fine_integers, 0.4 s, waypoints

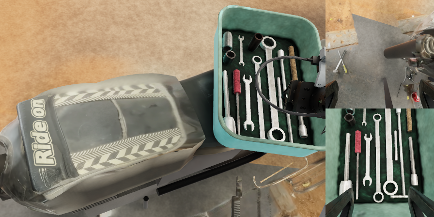R 288 -474 201, 54 -20 -82, -34 -94 0, 69. L 280 358 168, 46 1 -89, -1 -100 -2, 98. Camera 60 -7 752, 42 -24 -88, -26 -96 13
28760,-47358,20131,28576,-5067,9000,6870,28039,35819,16826,-30400,238,-7381,9820

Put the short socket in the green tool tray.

done
